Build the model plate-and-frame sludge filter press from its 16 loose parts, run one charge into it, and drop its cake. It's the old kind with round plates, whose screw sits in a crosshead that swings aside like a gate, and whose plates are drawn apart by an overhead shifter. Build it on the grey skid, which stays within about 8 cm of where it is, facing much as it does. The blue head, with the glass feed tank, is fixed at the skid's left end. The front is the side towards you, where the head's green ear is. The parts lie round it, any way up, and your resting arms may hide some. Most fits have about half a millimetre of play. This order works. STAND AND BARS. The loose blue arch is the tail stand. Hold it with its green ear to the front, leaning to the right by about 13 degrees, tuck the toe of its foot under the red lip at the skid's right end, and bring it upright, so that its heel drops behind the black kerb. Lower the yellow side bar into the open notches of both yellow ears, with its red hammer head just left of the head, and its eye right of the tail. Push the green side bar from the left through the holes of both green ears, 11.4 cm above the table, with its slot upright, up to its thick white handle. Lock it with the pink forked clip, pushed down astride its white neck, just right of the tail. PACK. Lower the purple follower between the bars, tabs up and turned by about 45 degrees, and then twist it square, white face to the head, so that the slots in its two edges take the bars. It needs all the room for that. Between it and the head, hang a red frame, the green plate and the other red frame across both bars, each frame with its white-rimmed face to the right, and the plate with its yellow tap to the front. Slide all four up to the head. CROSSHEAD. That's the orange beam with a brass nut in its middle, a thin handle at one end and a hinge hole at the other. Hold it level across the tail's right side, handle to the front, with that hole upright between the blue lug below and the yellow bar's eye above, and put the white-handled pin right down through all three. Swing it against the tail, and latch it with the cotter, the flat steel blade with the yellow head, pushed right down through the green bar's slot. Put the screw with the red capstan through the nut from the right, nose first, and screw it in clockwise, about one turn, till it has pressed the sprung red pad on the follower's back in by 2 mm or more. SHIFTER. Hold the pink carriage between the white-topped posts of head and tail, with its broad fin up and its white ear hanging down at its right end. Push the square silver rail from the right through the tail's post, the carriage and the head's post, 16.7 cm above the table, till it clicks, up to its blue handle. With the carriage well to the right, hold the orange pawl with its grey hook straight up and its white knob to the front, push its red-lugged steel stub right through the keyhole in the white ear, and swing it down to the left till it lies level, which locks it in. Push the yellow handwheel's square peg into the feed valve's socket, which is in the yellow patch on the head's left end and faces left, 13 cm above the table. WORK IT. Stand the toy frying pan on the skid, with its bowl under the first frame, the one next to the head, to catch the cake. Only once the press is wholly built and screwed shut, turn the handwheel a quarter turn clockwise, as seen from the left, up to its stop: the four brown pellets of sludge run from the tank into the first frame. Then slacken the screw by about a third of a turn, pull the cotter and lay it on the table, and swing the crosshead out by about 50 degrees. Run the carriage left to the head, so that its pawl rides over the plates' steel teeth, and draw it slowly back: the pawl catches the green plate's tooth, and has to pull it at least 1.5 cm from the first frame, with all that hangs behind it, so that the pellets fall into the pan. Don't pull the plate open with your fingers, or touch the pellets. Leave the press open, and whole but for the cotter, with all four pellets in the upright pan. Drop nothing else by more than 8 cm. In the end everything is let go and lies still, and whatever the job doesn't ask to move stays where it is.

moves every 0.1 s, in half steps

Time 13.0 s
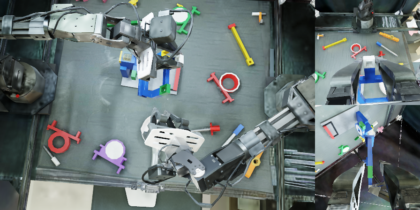C577 R501683288464561571419442508027 L516672316580559492495494400022

L479520469501504492490
L485504480499504494490
L489490486499502494490
L494482491499502494490
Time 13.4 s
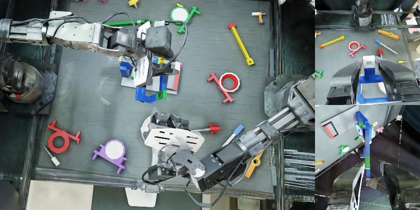C577 R501683288464561571419442508027 L514676314580559492494494400022

L494482491499502494490
L495480493499502494490
L495478493499502494490
L497486492
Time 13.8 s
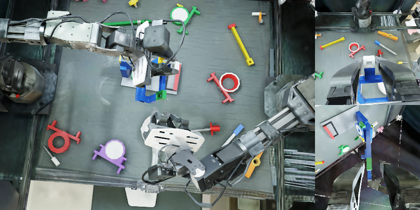C577 R501683288464561571419442508027 L514674314581558491494494400022

L499490494
L499496496
hold
hold
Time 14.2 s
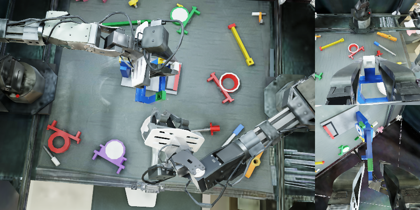C577 R501683288464561571419442508027 L514673313582557491493494400022

hold
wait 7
R496508513
R494516523
R491526534
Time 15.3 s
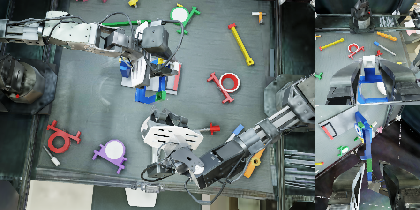C577 R501683289463561570419442508027 L514673313582557491493494400022

R491530534500500498500
R492530528
R497522517
R498518514
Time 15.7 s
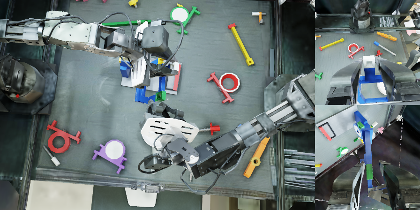C577 R499686294463561570419442509027 L514673313582557491493494400022

R498518512
R496518515
R498520514
R498518514
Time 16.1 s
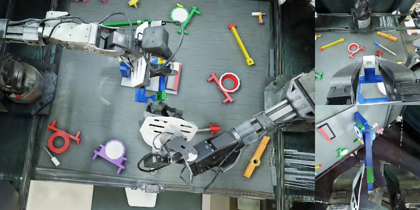C577 R498688295463561570419442508027 L514674313582557491493495400022

R496520515
R495518519
R497518517
R498514514
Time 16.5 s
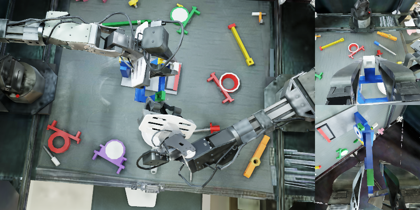C577 R497689296463562570419442509027 L514674313582557491493495400022

R500512510
R501512508
R502512510
R501512508
R501508506
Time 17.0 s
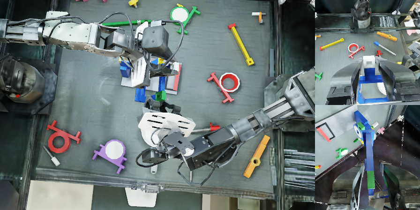C577 R497690298464561570419442509027 L514674313582557491493494400022

R502506498
R501504496
R501504496
R501504496
R500502498
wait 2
R500502498500498500472
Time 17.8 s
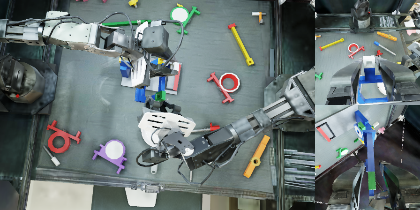C577 R498690298464561570419442509021 L514674313582557491493494400022

R500500498500498500472
R498498498500498500485
R498498500500498500485
R498498498500498500485
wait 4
R498498500500498500514
R498498498500498500512
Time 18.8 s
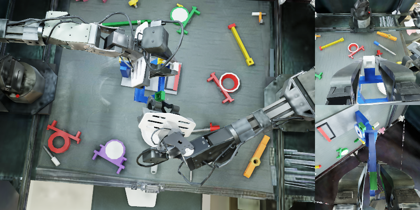C577 R497690298464561570419443508021 L514674313582557491493494400022

R498498500500500502510
hold
hold
R504500501
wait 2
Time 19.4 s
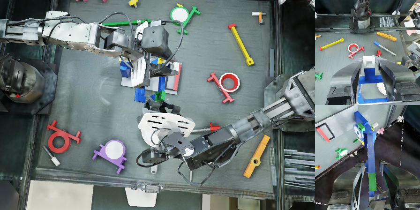C577 R497690298463561570419442508027 L514673313582557491493494400022

hold
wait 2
R510484484
R516470465 L500500500500502498490
R526444437
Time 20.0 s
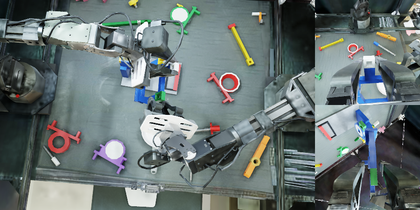C577 R499688295465561571419442509027 L514673313582557490492494400022

R531424418
R533422416497514517500 L498504500
R532428422491530532500 L498504500
R520454450488546549500 L498504502
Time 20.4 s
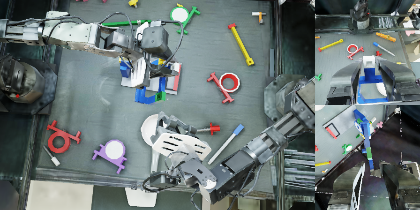C577 R506674282465559573429432521027 L514673312582556490492494401022

R508478474485554559500
R497496492484558563500
R494502501484558565500
R494504503487556567500
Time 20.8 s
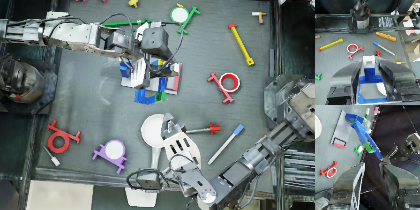C577 R507672281469554578474416548027 L514674312582556490492494401022

R493504505487556569500
R491506508489554569500
R491508510489554571500
R489510510492552572500
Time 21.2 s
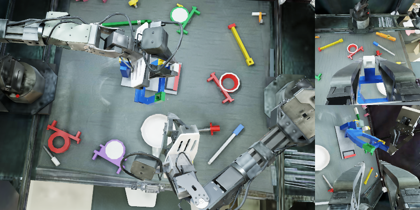C577 R507673281474548583530422555027 L514674312582556490492494401022

R490510514492552572500
R490510516494550574500
R490510516494548576500
R490510516497548578500
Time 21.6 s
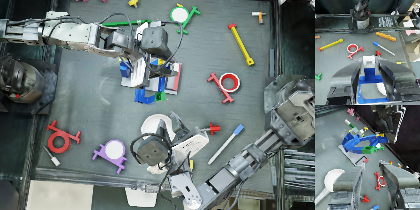C577 R506674283479542588577452542027 L514674313582556490492494401022

R490512516498546575500
R492512515501544577500
R492510515501542577500
R493512517501540577500
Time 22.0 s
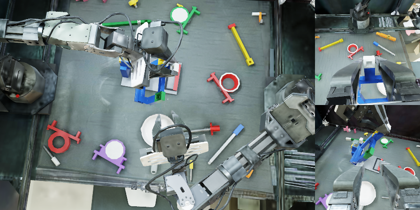C577 R505675285484536592598500518027 L514674313582556490492494401022

R493516519503540577500
R493518519506536570500
R493518521506532562500
R492518526506524550500
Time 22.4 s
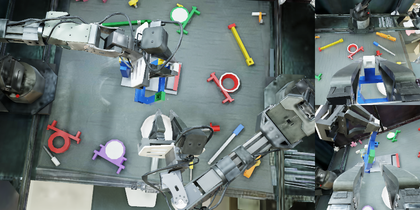C577 R505676288489530595589545497027 L514674313582556490492494401022

R493520530505520542500
R494520537504512524500
R495518543503506508500
R498508535
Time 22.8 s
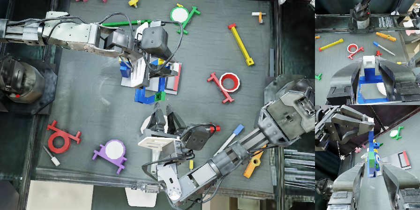C577 R504680293491526596581558492027 L514674313582556490492494401022

R500500522
R501500508
R501498506
R501498504
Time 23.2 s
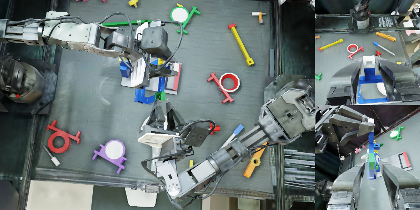C577 R504680294491526596581558492027 L514674313582556490492494401022

R501498504
R501496504
R501498504
hold
hold
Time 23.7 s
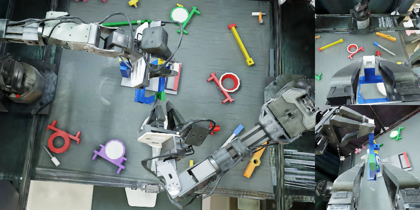C577 R504680294491526596581557492027 L514674313582556490492494401022

hold
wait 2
R498504512500502500500
R498510525498504500500
R498514537
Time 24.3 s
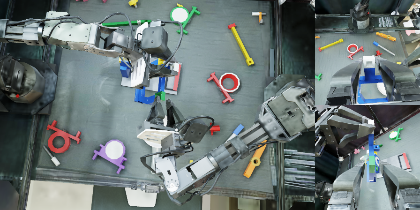C577 R504681297493527596582557491027 L514674313582556490492494401022

R499512541
R498510535
R499506518
R498506514
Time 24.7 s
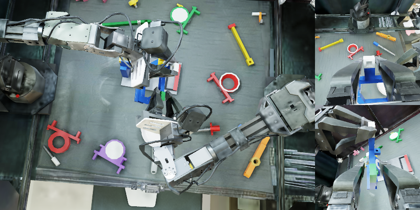C577 R504682302493527596582557490027 L514674313582556490492494401022

R500506512
R499506516
R499506518
R498504514
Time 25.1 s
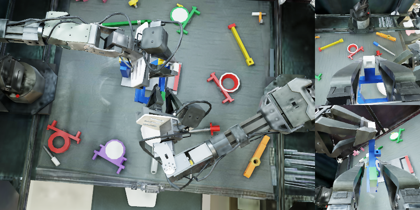C577 R503683305493527596582557490027 L514674313582556490492494401022

R498506511
R500506512
R499504508
R499502506
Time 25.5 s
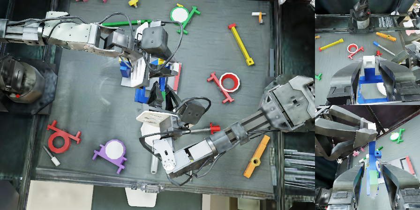C577 R503683307493527596582557490027 L514674313582556490492494401022

R498504502
hold
hold
hold
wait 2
